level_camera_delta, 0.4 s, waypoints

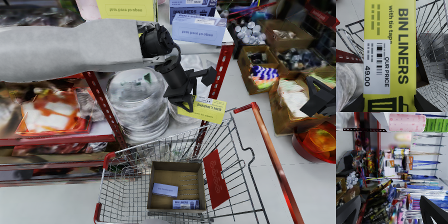R 333 227 293, -19 1 98, 0 -100 1, 74. L 71 397 331, 48 86 -18, -34 -1 -94, 43. Base. Head 21 53. Camera 254, 0 80 60, 100 1 0

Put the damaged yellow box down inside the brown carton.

R499499500500500500502 L486654480507491495485 B500500500
